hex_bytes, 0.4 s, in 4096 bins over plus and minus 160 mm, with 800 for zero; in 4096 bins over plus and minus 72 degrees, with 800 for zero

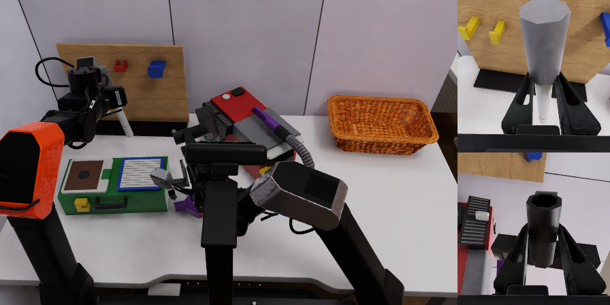R -90 652 703, -30 -17 94, -12 -97 -21, 29. L -309 630 846, -1 32 95, 99 -12 4, 20. Camera 859, 0 71 70, 100 0 0

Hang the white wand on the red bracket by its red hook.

800800800800800800D758357F39B47A287D923FFF
